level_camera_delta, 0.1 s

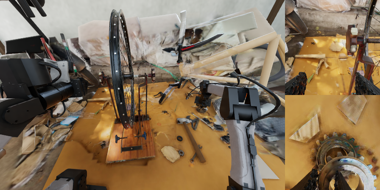R 457 498 604, 22 90 36, 85 0 -52, 22. L -281 156 372, -7 19 98, 100 0 7, 57. Camera 556, -2 52 85, 100 4 0

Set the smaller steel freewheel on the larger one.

R500514516504498497478 L500500500500500500499
